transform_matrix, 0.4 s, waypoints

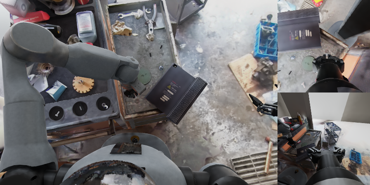R 302 -471 180, 77 29 -57, 36 -93 2, 102. L 339 -5 -138, -13 -12 -98, -71 71 0, 12. Camera 101 -27 868, 25 1 -97, 2 -100 0
right matrix: 0.530 0.365 0.765 0.302 0.222 -0.931 0.290 -0.471 0.818 0.016 -0.574 0.180; gripper: 0.102
left matrix: -0.696 -0.707 -0.125 0.339 -0.697 0.707 -0.119 -0.005 0.173 0.005 -0.985 -0.138; gripper: 0.012

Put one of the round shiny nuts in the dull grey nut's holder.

left matrix: -0.697 -0.707 -0.122 0.329 -0.696 0.707 -0.122 0.016 0.173 0.000 -0.985 0.018; gripper: 0.002
